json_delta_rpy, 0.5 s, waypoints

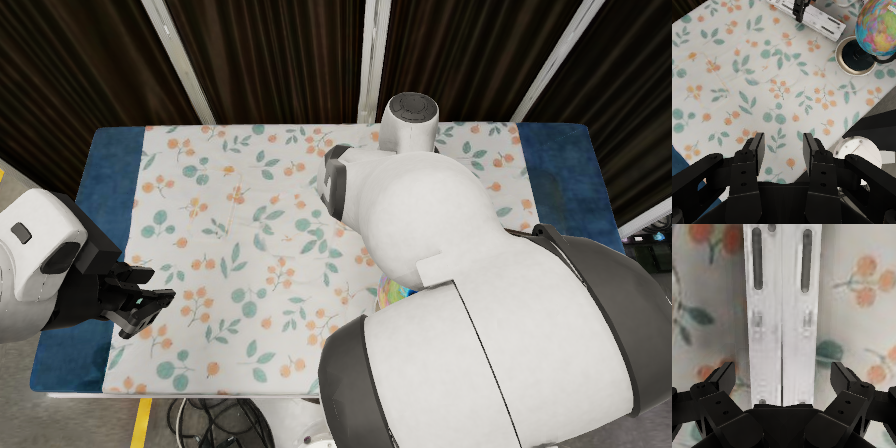R 576 -140 29, 0 0 -100, -29 96 0, 85. L 317 199 342, 28 -30 -91, -66 -75 4, 35. Camera 173 -35 845, 41 1 -91, 0 -100 -1

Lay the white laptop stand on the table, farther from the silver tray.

{"right": {"position": {"x": 7.4, "y": 1.2, "z": -7.5}, "rotation": {"roll": 0.2, "pitch": -0.1, "yaw": 0.0}, "grip": 0.48}, "left": {"position": {"x": 0.1, "y": -0.1, "z": 0.1}, "rotation": {"roll": 0.0, "pitch": 0.1, "yaw": 0.0}}}
